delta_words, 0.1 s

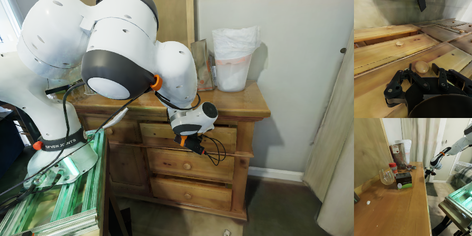R -5 527 774, -31 75 58, -84 -50 19, 69. Camera 342, -4 45 89, 100 8 0

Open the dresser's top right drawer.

R down 3 near 1 tipnear 1 cw 1 tipleft 1 close 40
